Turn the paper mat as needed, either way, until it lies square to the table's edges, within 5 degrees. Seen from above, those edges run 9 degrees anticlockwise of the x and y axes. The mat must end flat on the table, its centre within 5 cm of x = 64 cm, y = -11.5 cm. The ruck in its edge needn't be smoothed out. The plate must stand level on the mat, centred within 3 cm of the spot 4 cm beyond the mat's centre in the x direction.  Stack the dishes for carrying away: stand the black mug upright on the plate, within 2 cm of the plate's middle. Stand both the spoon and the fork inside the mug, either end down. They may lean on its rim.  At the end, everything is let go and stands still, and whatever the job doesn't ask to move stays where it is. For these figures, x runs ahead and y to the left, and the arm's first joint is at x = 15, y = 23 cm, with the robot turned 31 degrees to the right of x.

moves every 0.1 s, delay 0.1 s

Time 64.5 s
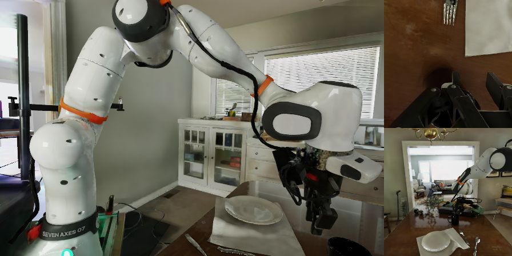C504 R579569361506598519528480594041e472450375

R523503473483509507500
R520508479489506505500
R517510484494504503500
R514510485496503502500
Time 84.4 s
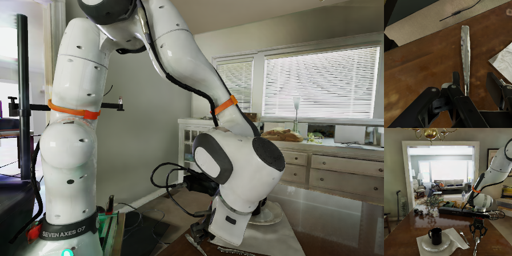C504 R510587376472582551588501547040e456441371

hold
hold
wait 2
R500513498
R500526498
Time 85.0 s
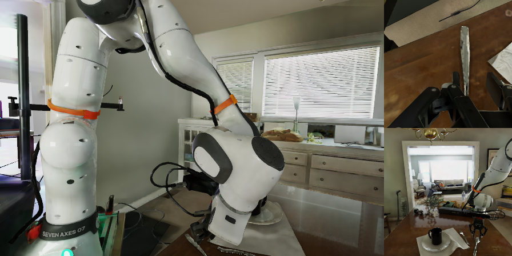C504 R510587376473582551588500547040e456441371

R500531498
R499535497
R499532496499497500500
R501527496499496500500
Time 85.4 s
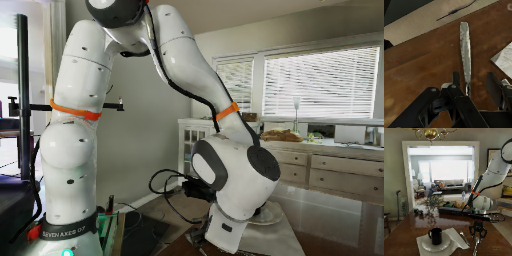C504 R509592376474582551589500545040e460443373

R503519495500497500500
R505512496501497499500
R506509496501497499500
R505507496501497499500
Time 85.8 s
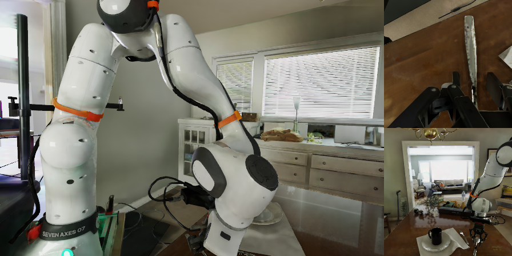C504 R509596376473582550589502545040e464445375

R505507497501497499500
R504507497501497499500
R503507497501498500460
R502506498501499500460
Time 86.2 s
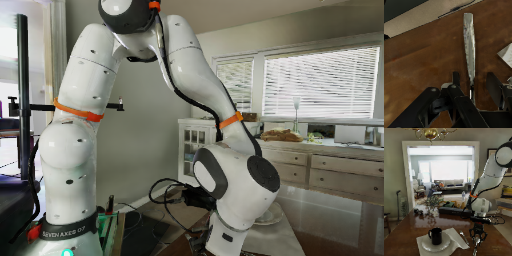C504 R510597376473582550589500546039e465445375

R500503500500499501463
R500501501501499501473
R499498502501500500484
R499497501501500500491
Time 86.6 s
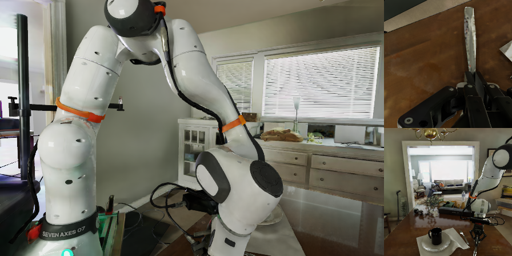C504 R510599375473582550588500548009e467447376

R499497501500500500492
R499497501500500500491
R499491501
R499484501
R499474501
R499465500
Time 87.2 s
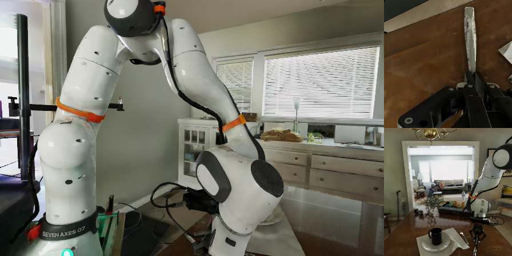C504 R510598375472582550588500548009e466446376

R498458501
R497455502
R495466504
R493477505
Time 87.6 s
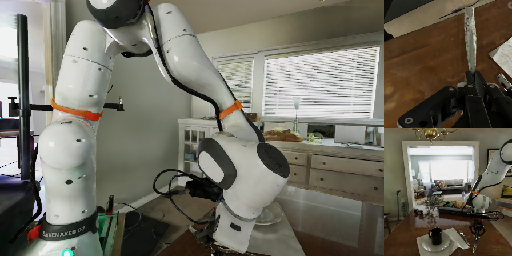C504 R512588374472582550587500549009e460442372

R491488504
R491495503
R492497502
R493497502
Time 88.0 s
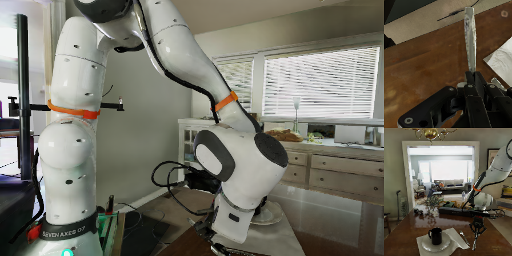C504 R511585375473582551588499548009e455440369

R495497502
R498497501
R500498500
hold
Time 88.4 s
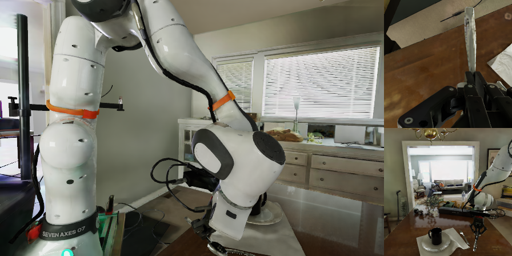C504 R510584376472582550588501548009e454440369

R501501498
R501502499
R501502499
hold
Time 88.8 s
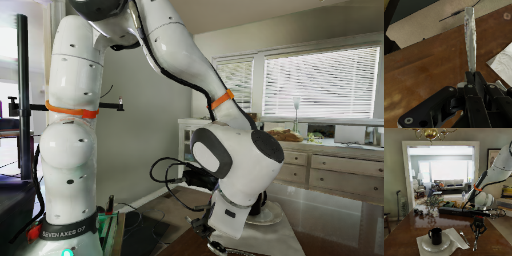C504 R510584375473582550588500547009e453439368

hold
hold
R504490502496499498492
R507479505492497496492
R516464514487495492492
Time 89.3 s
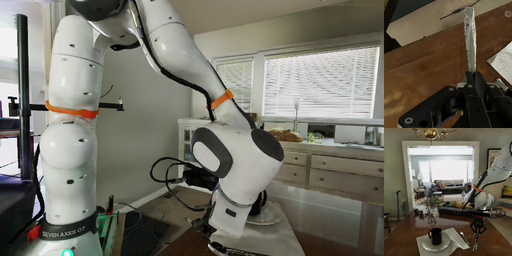C504 R510584375473583549588501548009e452439368

R523453524484494488492
R529449532483494486492
R531449536483494485492
R533454535482494485492
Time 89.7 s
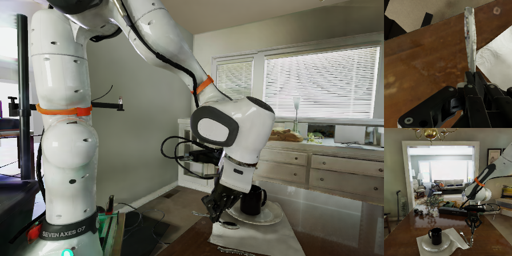C504 R518572380479593529584502555009e439436363

R534460533482494486492
R536465531481494486492
R539467531481493487492
R539472529482494488492
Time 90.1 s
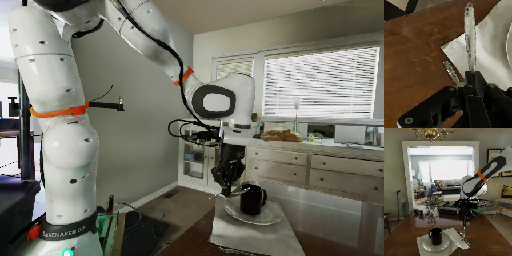C504 R529559391494599510580499560009e431435361

R538475528483494489492
R533483522485495491492
R533487521485495492492
R535489522485495492492
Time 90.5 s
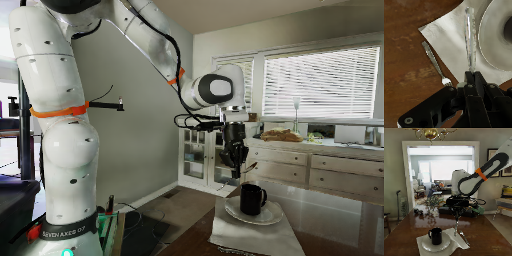C504 R538549400509599494576497565009e431435364

R533491521486496493492
R535491523486495492492
R536491525485495492492
R533493522486496493492
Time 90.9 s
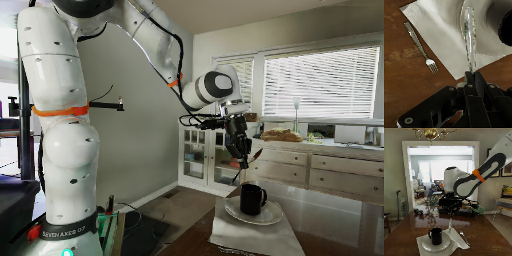C504 R547544406522596483572496569009e434435369

R534494524485496492492
R536495525484496492492
R534497523485497493492
R535504525489498497492
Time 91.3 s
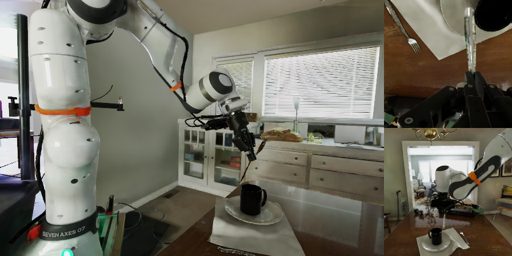C504 R556539414535590473568495573009e439436374

R537512526492499500492
R537516524494500502492
R527531517495501503492
R516545511495501503492
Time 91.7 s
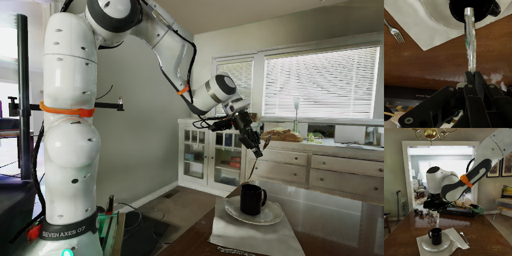C504 R565538422540587470566495575009e446438380

R506555507496501504492
R502557506497500503492
R501552504497500503492
R500546502497500503492
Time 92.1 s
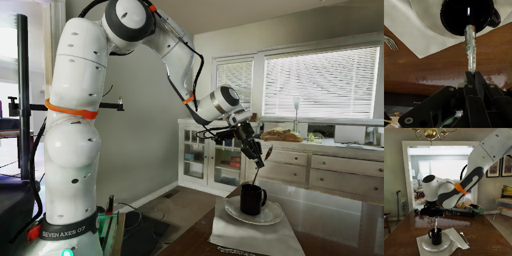C504 R567550424539586468567497574009e453441386

R499539501498500503492
R498533501498499502492
R499525499
R498523498498499502492
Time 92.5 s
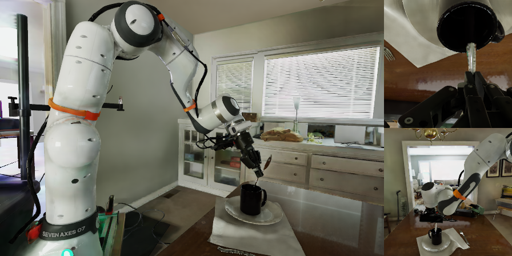C504 R567558425539586468567498574009e456444389

R498522498498500503492
R498522498498500503492
R498523498498500503492
R498524498498499503492
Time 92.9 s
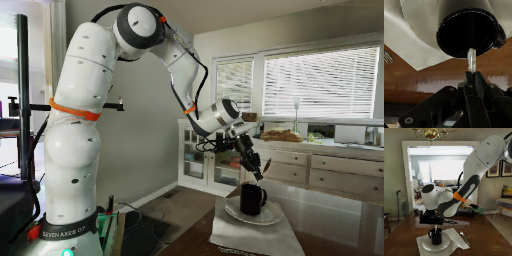C504 R567561426539586468567498574009e457444389

R498524498498499502492
R498521497498499502492
R498518496498500502492
R499515496498500503492
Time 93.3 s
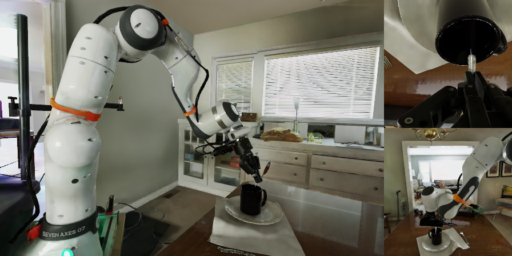C504 R567564426539586468567497574009e459445390

R499513496498500503492
R499513496498500503492
R499513496498500503492
R499512497498500503492
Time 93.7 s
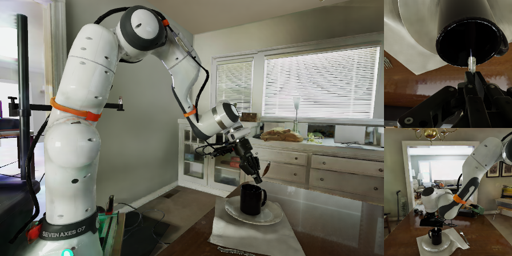C504 R567565426539586467567498574009e459445391

R500509498
R501504499
hold
R502497500
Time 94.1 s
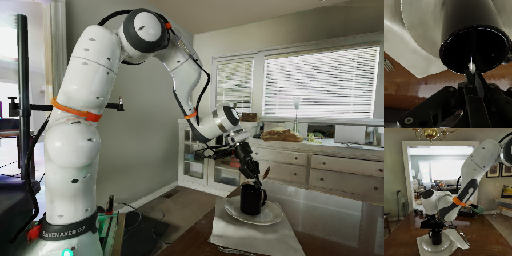C504 R566568425537586466567500574009e460446391

R500498500
hold
hold
hold
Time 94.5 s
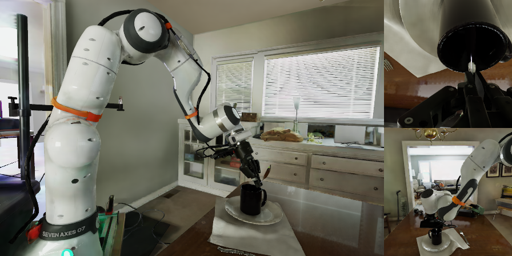C504 R567568425537587466567500574009e460447392

hold
hold
hold
hold
R500499500500500500522
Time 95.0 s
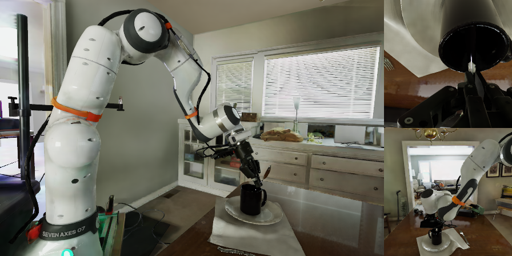C504 R567568425537587466567501574009e460447392

R500499500500500500522
R500499500500500500521
R500499501500500500519
R494487505500500500509
